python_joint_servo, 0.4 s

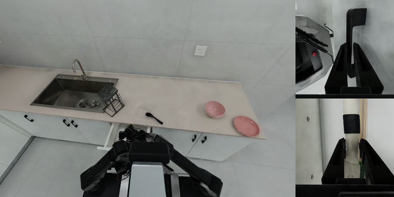R joints 60 168 -127 19 14 -21, 287 195 -102, 8 57 -82, 99 -14 0, 18. L joints -66 139 -12 -39 34 -151, 160 204 -124, 49 21 -85, 87 -8 48, 8. Camera -97 -12 903, 64 4 -76, 4 -100 -2
right.servo_j([1.042, 2.925, -2.222, 0.323, 0.246, -0.359])
right.gripper.move(0.018)
left.servo_j([-1.157, 2.418, -0.215, -0.682, 0.593, -2.641])
left.gripper.move(0.008)

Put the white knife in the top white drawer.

right.servo_j([1.040, 3.059, -2.212, 0.186, 0.254, -0.364])
right.gripper.move(0.000)
left.gripper.move(0.000)
